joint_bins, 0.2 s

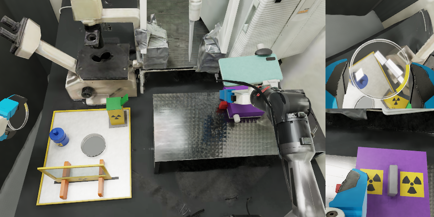R joints -5 70 -78 5 57 129, 390 -304 239, 64 -5 -77, -6 -100 1, 30. L joints 29 71 -79 -14 57 100, 395 379 220, 70 5 -71, 65 -46 61, 97. Camera -3 10 856, 50 -12 -86, -14 -99 6

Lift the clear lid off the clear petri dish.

129 141 123 131 121 127 41 129 128 128 127 127 127 162
